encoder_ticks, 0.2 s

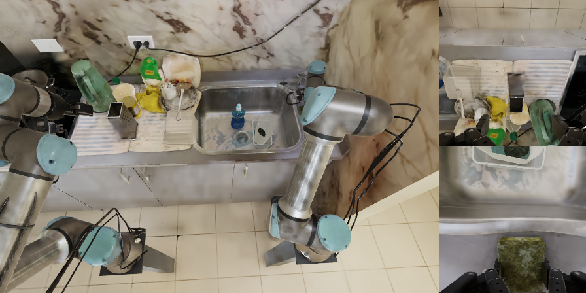R joints 71 -53 91 -130 -100 70, 670 -523 239, 0 -17 -98, 100 0 -1, 54. L joints 72 -126 111 -103 -82 -16, 378 443 650, 48 0 -88, 0 100 0, 88. Camera -122 -4 1257, 50 -2 -86, -5 -100 -1
2853,1444,3080,564,916,2850,54,2871,618,3312,876,1115,1868,88

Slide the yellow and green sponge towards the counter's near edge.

2848,1419,3101,561,919,2845,14,2871,618,3312,876,1115,1868,88
